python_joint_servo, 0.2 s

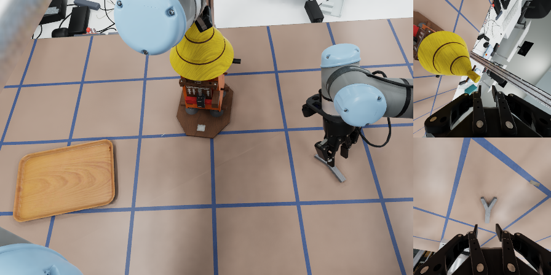R joints 84 -73 112 -106 -105 -33, 420 -359 73, -43 -21 -88, 48 -88 -2, 48. L joints -113 -118 -50 -222 -103 54, 672 7 436, 85 -15 -50, 51 42 75, 30. Camera 166 -19 798, 42 4 -91, -3 -100 -5
right.servo_j([1.458, -1.269, 1.949, -1.848, -1.839, -0.572])
right.gripper.move(0.048)
left.servo_j([-1.978, -2.060, -0.865, -3.879, -1.795, 0.935])
left.gripper.move(0.030)

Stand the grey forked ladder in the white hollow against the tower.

right.servo_j([1.456, -1.267, 1.959, -1.855, -1.851, -0.561])
